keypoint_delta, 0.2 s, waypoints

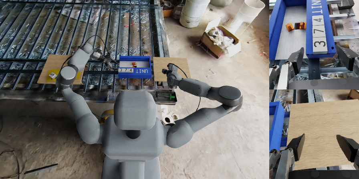R 315 1007 806, 10 64 76, 99 -1 -13, 66. L -129 1015 840, 71 71 2, 3 0 -100, 63. Camera 1206, 2 86 51, 100 -3 0

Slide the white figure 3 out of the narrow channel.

R500500500495500501504500500 L506501500500498493502498502
